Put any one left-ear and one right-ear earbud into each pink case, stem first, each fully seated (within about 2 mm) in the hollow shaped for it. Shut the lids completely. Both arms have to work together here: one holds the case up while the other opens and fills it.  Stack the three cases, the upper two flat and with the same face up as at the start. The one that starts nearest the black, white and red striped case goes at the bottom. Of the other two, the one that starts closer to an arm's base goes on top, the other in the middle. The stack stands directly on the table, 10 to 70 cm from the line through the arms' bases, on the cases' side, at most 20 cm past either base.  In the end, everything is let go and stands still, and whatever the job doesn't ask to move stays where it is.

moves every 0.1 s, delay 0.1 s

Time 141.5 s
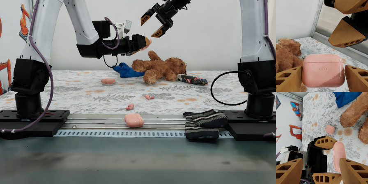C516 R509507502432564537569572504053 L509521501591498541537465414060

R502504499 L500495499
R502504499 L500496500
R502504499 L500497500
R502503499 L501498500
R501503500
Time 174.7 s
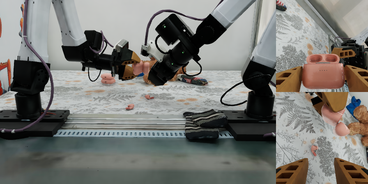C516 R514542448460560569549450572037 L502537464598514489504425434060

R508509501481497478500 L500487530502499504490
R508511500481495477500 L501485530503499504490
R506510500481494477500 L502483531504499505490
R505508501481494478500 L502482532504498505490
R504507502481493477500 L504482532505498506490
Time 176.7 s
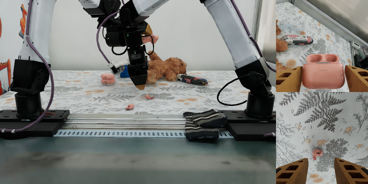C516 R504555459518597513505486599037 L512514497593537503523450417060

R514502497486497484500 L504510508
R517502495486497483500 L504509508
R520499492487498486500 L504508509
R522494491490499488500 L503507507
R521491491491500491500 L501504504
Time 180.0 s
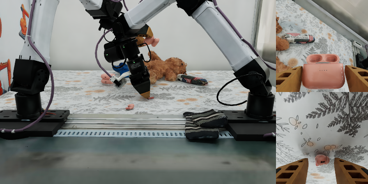C516 R509564458534594500500500600037 L513516499592539502523449417060

R499504501
R499502501
hold
hold
hold
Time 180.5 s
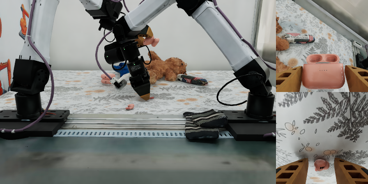C516 R509565458533594500501499600037 L513516499592539502523449417060

hold
R500499500500499500479
R500499500500499500479
R500499501501499500488
R500499501501499500494
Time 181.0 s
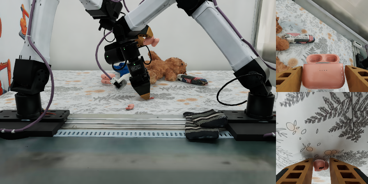C516 R509565458533594500501500600022 L513516499592539502523449417060

R500499501501499500494
R500499501501499500494
R504489500504505503504
R508478499508512505500
R515469499512517508500
R516460502516521511500
R515455506519522514500
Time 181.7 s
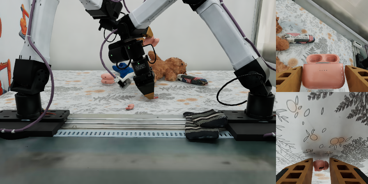C516 R515561455531595501510495599022 L513516499592539502523449417060

R515456509520523515500
R517460510519523514500
R519462511519524514500
R519463512518523514500
R519462512518523514500
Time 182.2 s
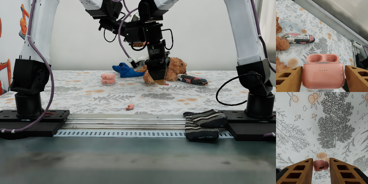C516 R524548455520597513536481591022 L513516499592539502523449417060

R519461515518523515500
R519462516518523515500
R519461518517523515500
R519461519517523515500
R519460520516524515500 L506501497505495500490
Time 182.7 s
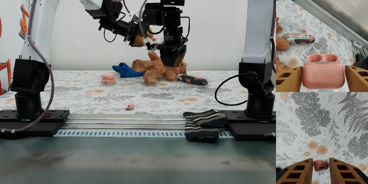C516 R534536459510596525560474576022 L513516499592538502523449417060

R520459521516525515500 L511503495510490499490
R518458523515525515500 L516506491513485500490
R517458524514524514500 L518495491518482499490
R514456526513524514500 L519479497524480497490
R512452528514524514500 L517473503527477496490
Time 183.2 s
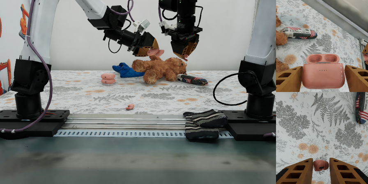C516 R543527466507594533581476553022 L519526492590541513532458415060

R510449529514524514500 L515474505527476495490
R511449528513524514500 L513478505525475495490
R510450528512525513500 L511478506525474495490
R509453529510525513500 L510475507525474494490
R508458530509527512500 L509473507525474493490
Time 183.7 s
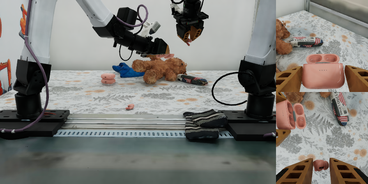C516 R547512476504590543595484526022 L527528488585535539547481414060

R508463532507528511500 L508476507525474493490
R506465531507528510500 L506481508523474494490
R506465531507529510500 L504489508521475495490
R505468529507529509500 L501492508519476497490
R506470528507530508500 L499491507519477497490
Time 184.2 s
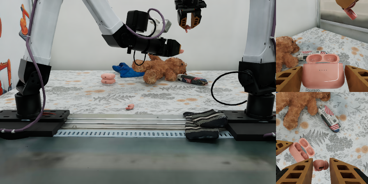C516 R549502489508589545600494495022 L535525485577519561562499422060

R506476525507530507500 L498487507518478496490
R507479523507530507500 L499485506518479495490
R502494511508528507500 L500480507517479494490
R497506502509526506500 L502474507518479493490
R497506498508520505500 L500470508515483493490
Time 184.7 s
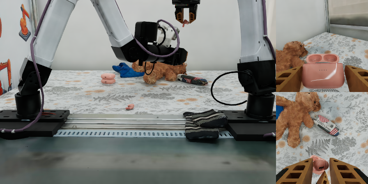C516 R550504494518589541593498463022 L540526484566506575574513434060

R495496501509513504500 L501464509515482491490
R495482507512508505500 L501463510515481491490
R497481507511506504500 L503465509514482491490
R496481506510504503500 L501470506512483493490
R496482505510503503500 L498474505510485494490
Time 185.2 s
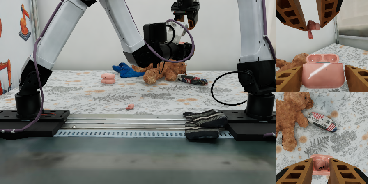C516 R549505494520589542590500456022 L544519486557491582582518445060

R497483504509502503500 L496476506508486494490
R498485503507501503500 L496480505507487494490
R500490501504501501500 L497483504506488495490
R500497501 L498484502505489495490
L498485501505490495490
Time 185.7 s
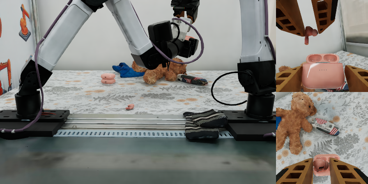C516 R549501495519585548589506454022 L546513487548481585587520455060

L496487501503491496490
L495490501502493496490
L494493501501494497490
L495494500500494497490
L495495500500495497490
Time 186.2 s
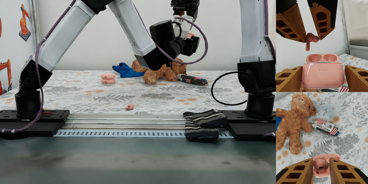C516 R549501495520585548589506454022 L546511488546478586589520458060

L495496500499495497490
L496497500500496497490
L497498500500497498490
R499502500
R499503500
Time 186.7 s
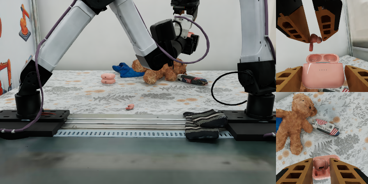C516 R549500495519585549589506454022 L545510488541476588591518462060

R499503500
R500504500
R500503499
hold
hold
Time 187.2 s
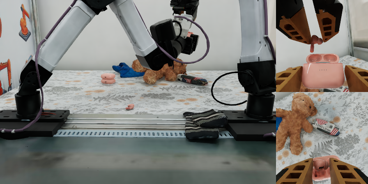C516 R548501495519585548589506454022 L544510488540476588591517463060

hold
R498505497498500500500
R495508496496501500500
R493512493496501500500
R494513492496501500500
R496511491497502501500
R499512491498502500500
R500513490
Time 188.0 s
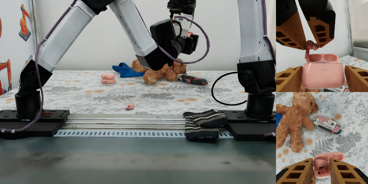C516 R545503494519586546589504455022 L544510488540476588591517463060

R499512490
R498507492
R499502495502502502500
R501498497503502503500
R501496498503502503500 L501498500
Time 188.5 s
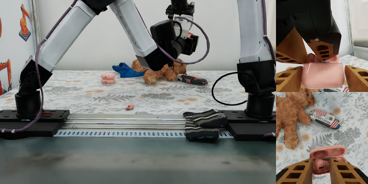C516 R544508491521588543589500455022 L544511488540477588591518463060

R501496498503502503500 L501498500
R501496498503502503500 L501498500
R501496498503502503500 L501498500
R501496498503501502500 L501498500
R501496499
R500497499
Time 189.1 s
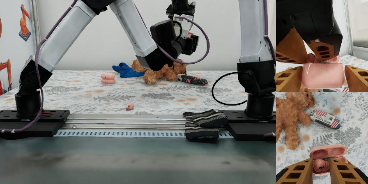C516 R545508491520587544588503453022 L545511488541477588591518462060

R500497500
R500498501
hold
hold
R499499500500500500514
R499499500500500500511
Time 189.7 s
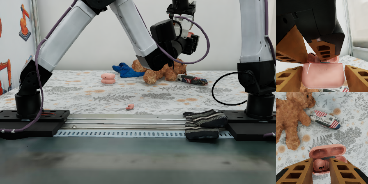C516 R545507491520587545588504453026 L545510488541476588591518462060

R500499500500500500507
hold
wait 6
R503495501
R505491502
R508480503
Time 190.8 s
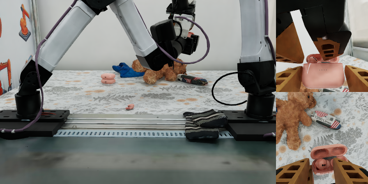C516 R544506491519587546588505454033 L545510488541476588591518462060

R511473503
R507474490496500503500 L485501501500504501490
R502484476493500506500 L471501503500509502490
R497499469490499506500 L465501502500511502490
R493504461491499510500 L456489504501513498490
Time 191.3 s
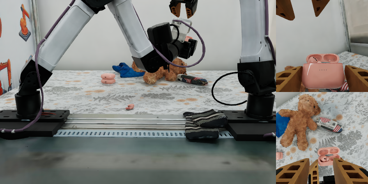C516 R545494489515587548587511452033 L540517488548482586587525457060

R489505457494499514500 L456478500502517494490
R486511454495498516500 L458478494502519494490
R481518458494499516500 L461476495502518494490
R475524465494499517500 L464476495503517494490
R472527471494500516500 L467477495503516494490
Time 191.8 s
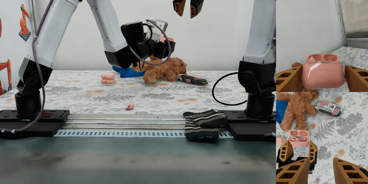C516 R543495471500590544585523453033 L523515492560484578579525444060

R470530474492501515500 L470477496502514494490
R468530476491501514500 L473476496502511495490
R468532476491502513500 L474475497502510495490
R467535475489503512500 L475477498501508496490
R467535475488504511500 L476482501499506498490
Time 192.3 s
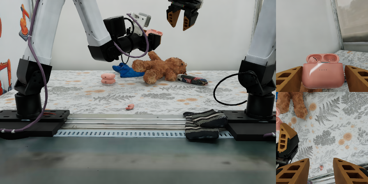C516 R534507460489593535581529449033 L512507495568480571574524437060

R467534477488504511500 L477486501498505499490
R467536478487505510500 L479489501497504500490
R467538478485505508500 L479490502497504500490
R467538479485505507500 L479492502497503500490
R467542479483506506500 L482494501497503500490
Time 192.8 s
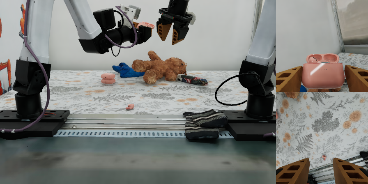C516 R524517452481595524576530442033 L505502499570480569572524435060

R467547478482506504500 L485495499497503499490
R467547477482506504500 L487495497497503499490
R467546477481506504500 L490496496498503499490
R468546477481507504500 L491496495
R469545477481507503500 L493496494
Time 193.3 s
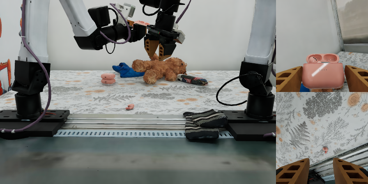C516 R512532444478597508569522431033 L502501501572482567569524432060

R469546476481507503500 L494497494
R469546475480507502500 L493496495
R472544476481507502500 L493496495499500497490
R480536480484505501500 L494496496
R485533481486504501500 L496498497
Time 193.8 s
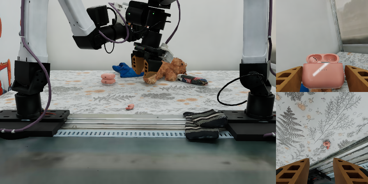C516 R503543439475597496564513424033 L501500500572481567569522431060

R488530483487504501500 L497499499
R490531482487503500500 L498499500
R492531482488502500500 L499497500
R494528483489502499500 L500497499
R495526484489501499500 L500497499
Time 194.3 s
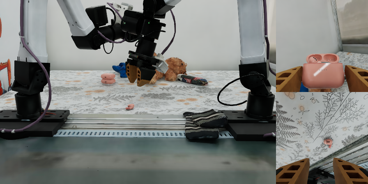C516 R498548437471595490559510420033 L500501499572482567569521431060

R496525485489501499500 L500497499
R498525485490501498500 L500498500
R499525484490501498500
R500524484490500498500
R501522485491499498500
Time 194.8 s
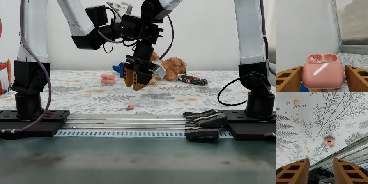C516 R496551436469594488557508419033 L500500499572480567570522432060

R503520486491499497500
R504519486492499497500
R504518486492499496500
R505518487492499496500
R505516488493499497500
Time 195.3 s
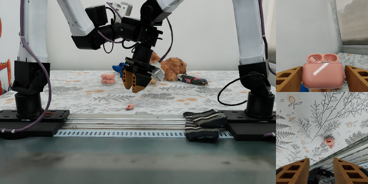C516 R496554434470594483558504418033 L500500499572480567570522432060

R504509492496499498500
R501502496
hold
hold
hold
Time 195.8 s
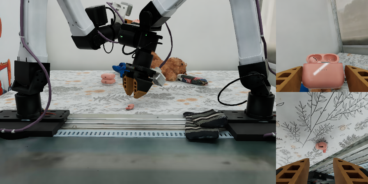C516 R496556432471594481558501419033 L500500499572480567570522432060

hold
R499507501500501500500
R499512500500502500500
R499516500
R500516499500503500500
R499514500
R499509500
R499509501
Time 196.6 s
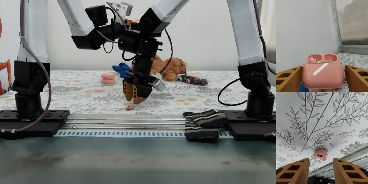C516 R496561432471594481556500417033 L500500499572480567570522432060

R499509501
R500511500
R501510500
R501507500
R501505500
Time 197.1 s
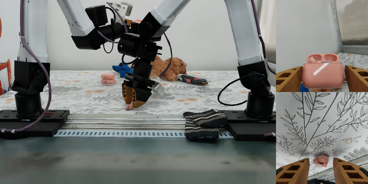C516 R495564432470594481556501417033 L500500499572480567570522432060

R501503500
R502503500
R503503500
R503503500
R502503500
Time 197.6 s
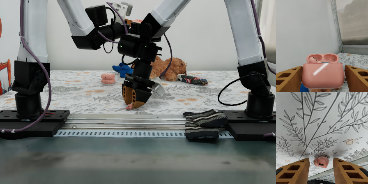C516 R496564432470593481556501417033 L500500499572480567570522432060

R502502500
hold
hold
hold
hold
